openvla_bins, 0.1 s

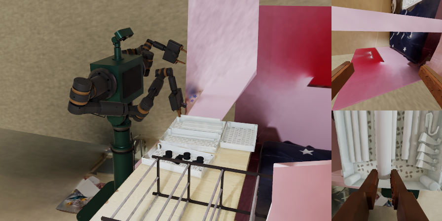R 88 25 2053, 22 90 36, -28 42 -87, 13. L 135 -361 2278, 89 43 -17, -32 83 45, 72. Camera 814, 0 -94 -34

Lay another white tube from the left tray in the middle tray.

127 134 115 128 128 128 0 128 128 128 128 128 128 252
